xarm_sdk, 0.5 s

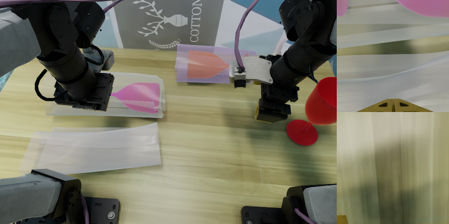R 250 -170 118, 14 21 -97, 99 -7 13, 80. L 194 181 140, 13 -3 -99, -8 -100 2, 0. Camera -82 1 551, 54 6 -84, 6 -100 -3
right.set_servo_cartesian([249.6, -170.2, 118.0, 172.5, -12.8, 87.4])
right.set_gripper_position(720)
left.set_servo_cartesian([194.5, 180.6, 140.1, 178.6, -7.8, -4.3])
left.set_gripper_position(0)

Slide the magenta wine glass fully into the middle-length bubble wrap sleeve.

right.set_servo_cartesian([225.3, -234.7, 156.4, 177.9, 9.5, 91.3])
right.set_gripper_position(850)
left.set_servo_cartesian([196.0, 184.5, 132.8, 180.0, -7.6, -3.4])
